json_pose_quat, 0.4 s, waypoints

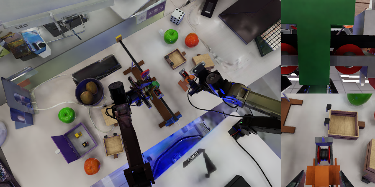R 345 -229 134, 70 1 -71, 1 -100 -1, 39. L 430 -53 179, -11 -95 -28, 99 -10 -5, 22. Camera 277 158 1062, 17 -16 -97, -63 -77 1
{"right": {"position": [0.345, -0.229, 0.134], "rotation": [0.005, -0.926, -0.003, -0.379], "gripper": 0.039}, "left": {"position": [0.430, -0.053, 0.179], "rotation": [0.386, 0.583, 0.548, -0.459], "gripper": 0.022}}

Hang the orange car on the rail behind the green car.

{"right": {"position": [0.357, -0.229, 0.121], "rotation": [0.007, -0.926, -0.005, -0.378], "gripper": 0.038}, "left": {"gripper": 0.000}}
